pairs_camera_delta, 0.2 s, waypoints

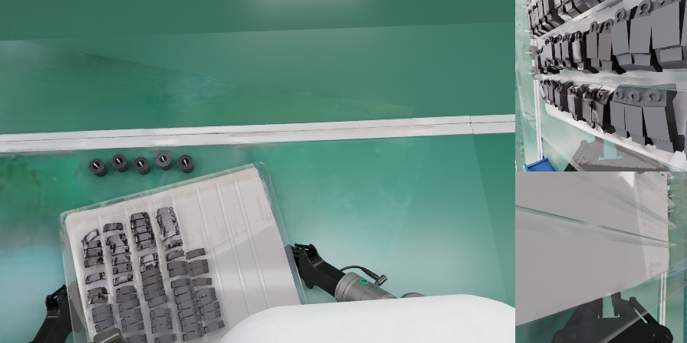R 60 157 857, -62 -29 72, -20 -84 -51, 11. L -336 220 837, 6 -53 85, 18 84 51, 13. Camera 890, 0 -31 -95

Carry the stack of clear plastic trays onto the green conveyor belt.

R: position x=-23 y=-2 z=-39 rotation rx=-0.3 ry=-4.1 rz=-0.9 grip=+2 | L: position x=+22 y=-22 z=-24 rotation rx=+2.1 ry=+2.5 rz=+1.7 grip=+1
